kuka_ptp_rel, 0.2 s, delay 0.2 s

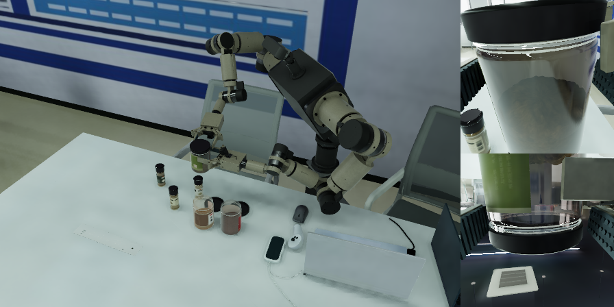R joints 44 102 121 87 148 49 -18, 494 32 250, 57 79 -24, -81 59 1, 75. L joints 28 102 106 94 142 42 33, 504 53 227, 72 -69 -1, -69 -72 0, 76. Camera 927 1531 1276, -29 -77 -56, -94 35 0

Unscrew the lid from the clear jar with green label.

R: PTP_REL {A1 0.56, A2 0.29, A3 0.35, A4 -0.60, A5 0.59, A6 -1.63, A7 0.43}
R: GRIP(75.2)
L: GRIP(70.6)
